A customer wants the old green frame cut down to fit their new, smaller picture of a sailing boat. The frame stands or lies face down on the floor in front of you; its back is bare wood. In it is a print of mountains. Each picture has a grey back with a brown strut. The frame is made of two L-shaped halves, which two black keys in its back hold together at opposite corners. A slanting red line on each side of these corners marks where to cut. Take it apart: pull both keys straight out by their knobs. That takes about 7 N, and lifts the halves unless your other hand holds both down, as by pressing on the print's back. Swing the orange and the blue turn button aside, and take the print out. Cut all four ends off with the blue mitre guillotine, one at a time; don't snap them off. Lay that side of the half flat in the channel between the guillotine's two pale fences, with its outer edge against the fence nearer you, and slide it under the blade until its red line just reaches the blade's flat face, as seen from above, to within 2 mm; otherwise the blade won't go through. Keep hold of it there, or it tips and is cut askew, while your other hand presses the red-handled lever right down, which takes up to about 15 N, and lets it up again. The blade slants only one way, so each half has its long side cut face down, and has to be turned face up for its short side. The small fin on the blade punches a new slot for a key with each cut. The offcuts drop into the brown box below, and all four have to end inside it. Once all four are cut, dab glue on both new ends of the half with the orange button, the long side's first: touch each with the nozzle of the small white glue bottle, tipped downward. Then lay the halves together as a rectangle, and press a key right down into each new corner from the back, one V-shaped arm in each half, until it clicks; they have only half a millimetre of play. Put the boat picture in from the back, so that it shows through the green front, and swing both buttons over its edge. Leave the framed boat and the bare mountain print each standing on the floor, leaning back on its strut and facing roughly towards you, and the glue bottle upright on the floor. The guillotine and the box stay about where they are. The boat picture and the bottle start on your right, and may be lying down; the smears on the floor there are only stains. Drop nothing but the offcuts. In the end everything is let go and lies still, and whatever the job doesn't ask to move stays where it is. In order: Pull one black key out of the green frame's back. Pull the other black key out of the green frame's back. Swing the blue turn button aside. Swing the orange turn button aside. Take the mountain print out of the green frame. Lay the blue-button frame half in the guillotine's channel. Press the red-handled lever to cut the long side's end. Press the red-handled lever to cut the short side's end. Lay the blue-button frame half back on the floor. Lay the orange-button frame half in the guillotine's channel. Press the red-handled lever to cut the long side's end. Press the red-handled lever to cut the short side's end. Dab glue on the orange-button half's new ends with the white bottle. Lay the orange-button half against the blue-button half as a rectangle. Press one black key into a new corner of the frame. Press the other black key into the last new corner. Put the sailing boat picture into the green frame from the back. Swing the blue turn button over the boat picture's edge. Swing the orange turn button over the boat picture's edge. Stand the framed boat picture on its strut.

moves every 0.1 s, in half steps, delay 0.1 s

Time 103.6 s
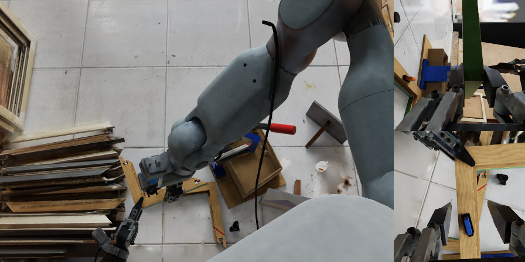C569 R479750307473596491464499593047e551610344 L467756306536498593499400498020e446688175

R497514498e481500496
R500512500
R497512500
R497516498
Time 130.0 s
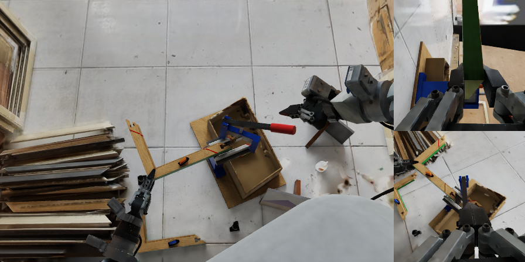C569 R552705343439575524540502592000e651599274 L474760327535497594498400498020e451694193

R530514499
R526512501501500498500
R526512498e497486500
R528514498500500497500e497486500
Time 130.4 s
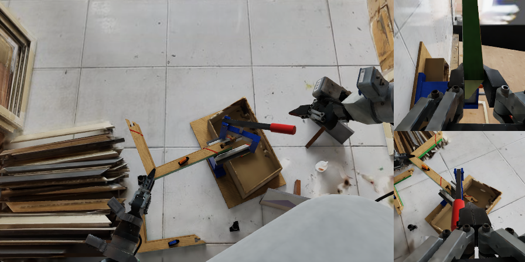C569 R557707344439575525539501592000e651597272 L474760327535497594498400497020e450694193

R523510499
R519508501
R519508501501498498500
R520510499
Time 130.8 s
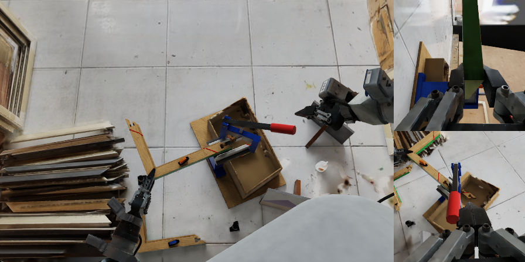C569 R560708344439575525538500592000e651596272 L474760327535497594498400497020e450694193

R520512497
R515510496
R508506496
R505506496
